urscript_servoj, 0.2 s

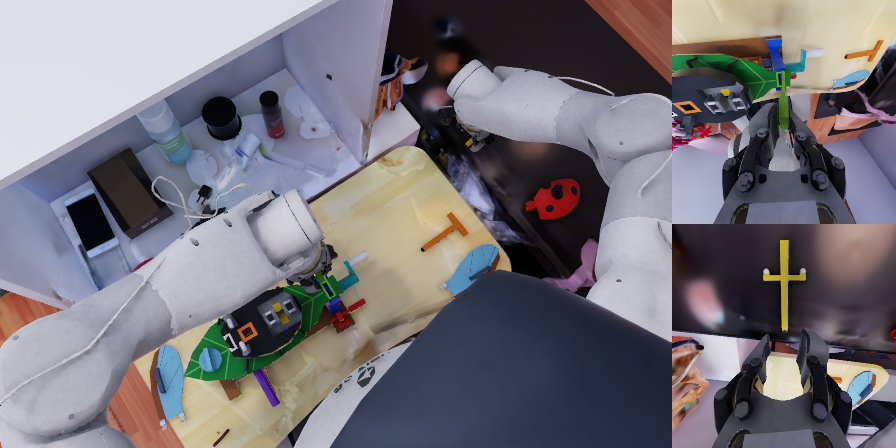R joints -19 -33 -26 -61 95 49 -12, 414 -518 51, 3 -25 -97, -99 -14 0, 37. L joints -4 -86 28 -89 -76 47 -24, 316 -51 217, -11 -15 -98, -6 -99 15, 11. Camera 131 39 1150, 25 -17 -95, -57 -82 0
servoj([-0.3330, -0.5833, -0.4503, -1.0612, 1.6600, 0.8595, -0.2028]) # right
rq_move(180) # right
servoj([-0.0671, -1.4960, 0.4947, -1.5544, -1.3198, 0.8270, -0.4227]) # left
rq_move(232) # left

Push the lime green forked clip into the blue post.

rq_move(182) # right
servoj([-0.1233, -1.5936, 0.5449, -1.4748, -1.3814, 0.8408, -0.5088]) # left
rq_move(255) # left
